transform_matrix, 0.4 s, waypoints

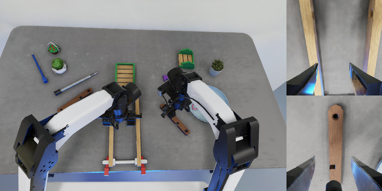R 353 -195 64, -1 -1 -100, 63 -78 0, 50. L 288 31 75, -2 -2 -100, 1 -100 2, 45. Camera 3 -1 842, 48 -7 -88, -1 -100 8
right matrix: 0.778 0.629 -0.013 0.353 0.628 -0.778 -0.007 -0.195 -0.014 -0.003 -1.000 0.064; gripper: 0.050
left matrix: 1.000 0.013 -0.021 0.288 0.013 -1.000 -0.024 0.031 -0.022 0.024 -0.999 0.075; gripper: 0.045

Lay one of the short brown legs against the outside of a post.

right matrix: 0.776 0.631 0.000 0.361 0.631 -0.776 0.004 -0.194 0.003 -0.004 -1.000 0.065
left matrix: 1.000 0.023 0.021 0.297 0.023 -1.000 -0.006 0.037 0.021 0.006 -1.000 0.079; gripper: 0.046
